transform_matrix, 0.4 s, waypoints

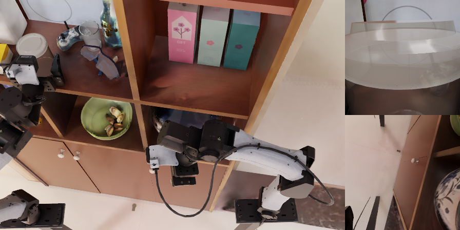R 77 -78 287, 9 39 -92, 98 11 14, 97. L 342 285 430, 100 -4 8, -3 -100 -1, 97. Camera -243 -73 1215, 45 -1 -89, -2 -100 0
right matrix: -0.160 0.983 0.088 0.077 0.915 0.115 0.386 -0.078 0.369 0.142 -0.918 0.287; gripper: 0.097
left matrix: -0.079 -0.035 0.996 0.342 -0.010 -0.999 -0.036 0.285 0.997 -0.013 0.079 0.430; gripper: 0.097

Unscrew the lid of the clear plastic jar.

right matrix: -0.161 0.983 0.089 0.078 0.916 0.115 0.385 -0.078 0.369 0.143 -0.918 0.286; gripper: 0.098
left matrix: -0.085 -0.032 0.996 0.290 -0.007 -0.999 -0.033 0.287 0.996 -0.010 0.085 0.449; gripper: 0.098
